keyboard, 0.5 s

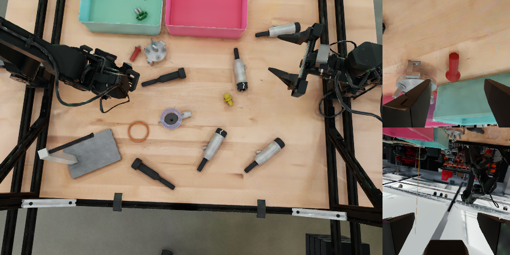R 221 693 328, -96 1 27, -27 14 -95, 80. L -201 819 360, 31 76 57, -87 -1 48, 45. Camera 884, 0 98 20, 100 0 0

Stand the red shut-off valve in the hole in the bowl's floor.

L> d1 f9 w3 k1
